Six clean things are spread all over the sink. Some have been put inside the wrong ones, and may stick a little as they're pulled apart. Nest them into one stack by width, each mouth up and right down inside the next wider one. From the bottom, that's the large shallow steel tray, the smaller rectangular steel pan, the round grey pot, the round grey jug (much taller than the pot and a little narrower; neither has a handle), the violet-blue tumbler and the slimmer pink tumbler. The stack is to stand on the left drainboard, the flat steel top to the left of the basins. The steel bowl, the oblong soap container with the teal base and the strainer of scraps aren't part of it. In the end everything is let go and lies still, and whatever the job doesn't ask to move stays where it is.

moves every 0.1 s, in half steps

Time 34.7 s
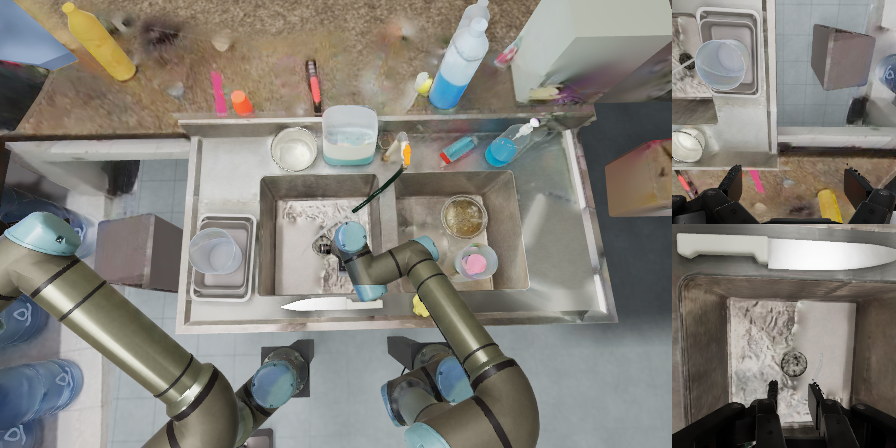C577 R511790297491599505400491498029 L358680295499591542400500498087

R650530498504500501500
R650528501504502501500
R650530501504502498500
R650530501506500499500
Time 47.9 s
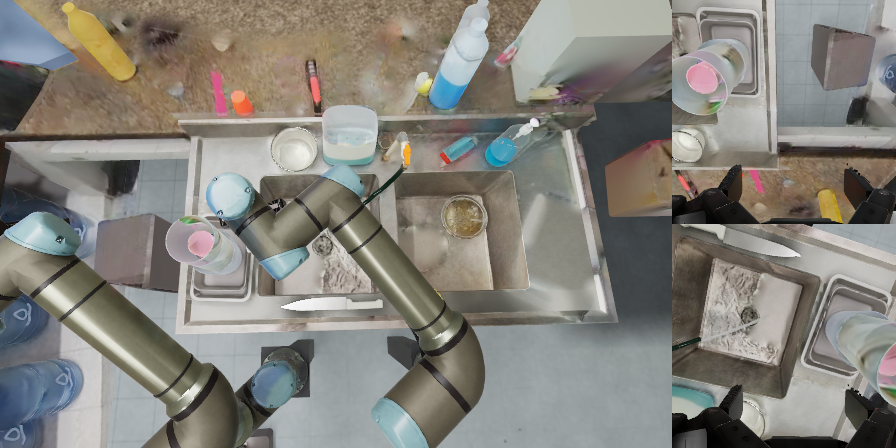C577 R457715307492599514404496472087 L358680295499591542400500498087

hold
hold
hold
hold
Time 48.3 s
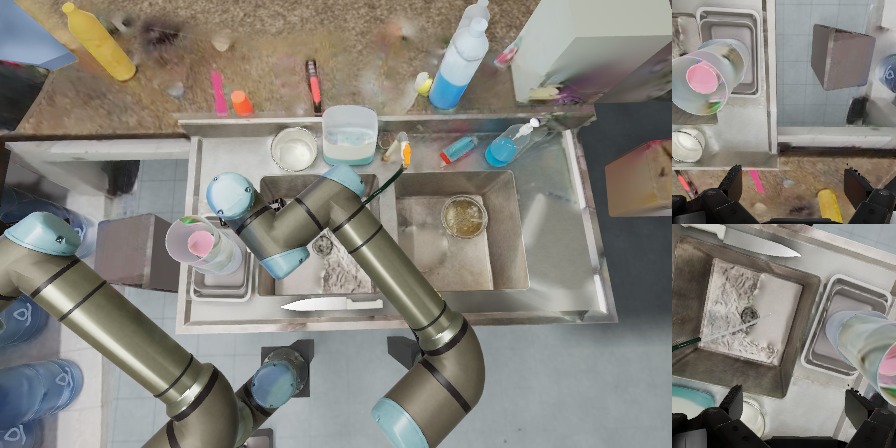C577 R457715307492599514404496472087 L358680295499591542400500498087

hold
hold
hold
hold
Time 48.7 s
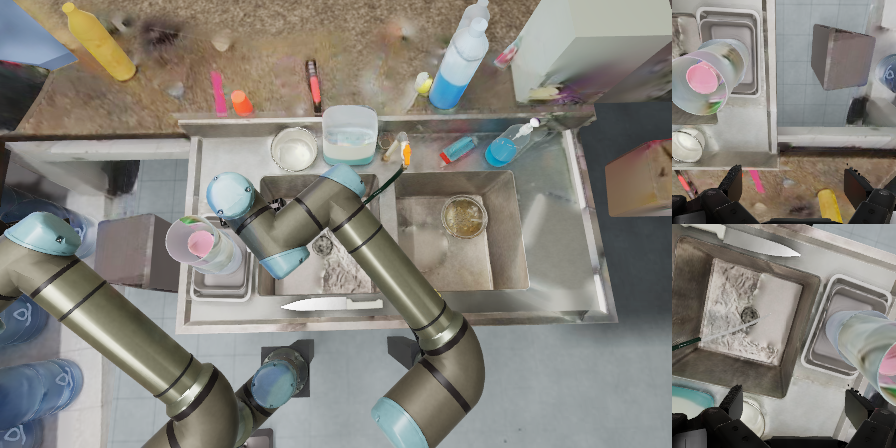C577 R457715307492599514404496472087 L358680295499591542400500498087

hold
hold
hold
hold
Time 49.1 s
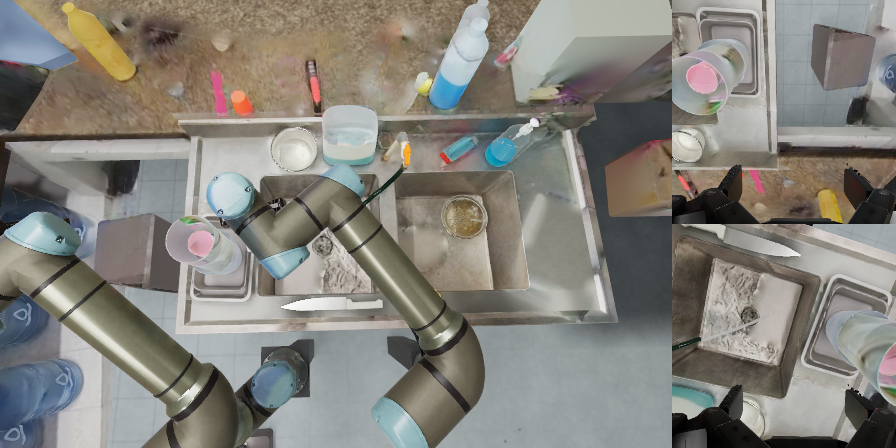C577 R457715307492599514404496472087 L358680295499591542400500498087

done
